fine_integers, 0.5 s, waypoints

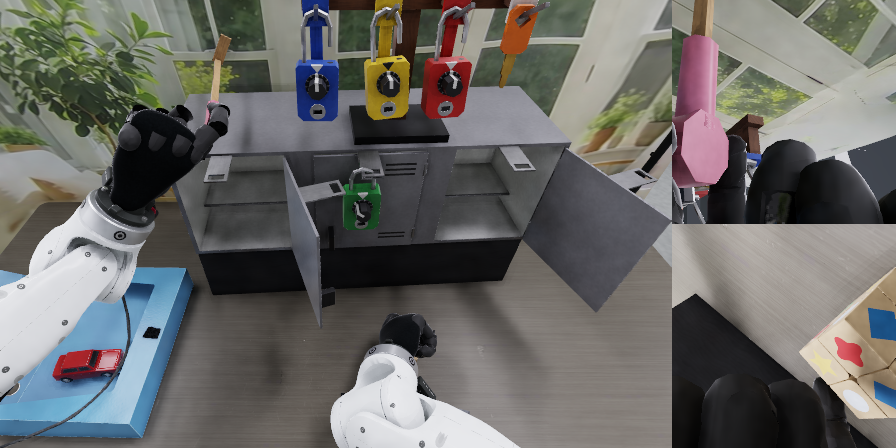R 440 -148 42, 14 -33 -93, -91 33 -26, 58, tips -53 -118 201, -37 -183 201, -16 -120 109, -5 -119 103, 9 -115 89. L 550 161 436, 95 -27 -15, 2 -44 90, 29, tips -34 152 179, -19 180 175, -9 140 101, 4 137 77, 16 137 66. Camera 78 -9 697, 73 0 -69, 0 -100 0
44027,-14804,4171,16922,-25095,5532,5826,-5281,-11826,20138,-3741,-18272,20094,-1587,-11982,10908,-486,-11888,10297,890,-11510,8917,54974,16109,43559,17269,7914,12360,2876,-3442,15247,17871,-1943,17999,17545,-870,13970,10150,438,13694,7693,1577,13685,6573

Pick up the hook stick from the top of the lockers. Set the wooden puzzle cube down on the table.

43937,-14780,4067,16886,-25119,5523,6203,-5376,-11763,20129,-3819,-18365,20103,-1588,-11982,10907,-493,-11892,10287,902,-11500,8936,55117,18924,43350,14238,8278,9864,0,-3454,15246,17871,-1956,18023,17554,-872,13970,10147,436,13695,7690,1566,13695,6554
